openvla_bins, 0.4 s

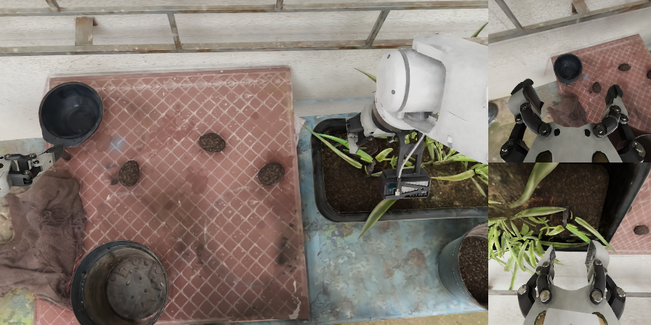R 214 -42 798, -1 25 97, -100 6 -3, 61. L -352 -39 741, 19 -62 76, 97 22 -7, 120. Camera 935, 0 -26 -97

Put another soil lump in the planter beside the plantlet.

101 119 108 131 128 138 131 128 128 128 128 128 128 255
